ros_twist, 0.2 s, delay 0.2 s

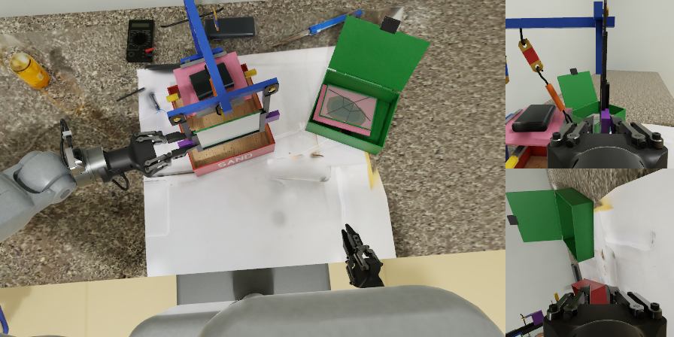R 201 -212 116, 91 20 -36, -40 20 -90, 25. L 399 106 227, 26 -95 -16, -96 -27 2, 25. Camera 129 1 1044, 24 -2 -97, -7 -100 0

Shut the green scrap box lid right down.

right_twist: {linear: {x: 0.000, y: 0.000, z: 0.000}, angular: {x: 0.00, y: 0.00, z: 0.00}}
right_gripper: {position: 0.026}
left_twist: {linear: {x: 0.001, y: 0.001, z: 0.002}, angular: {x: 0.00, y: 0.00, z: 0.00}}
left_gripper: {position: 0.026}
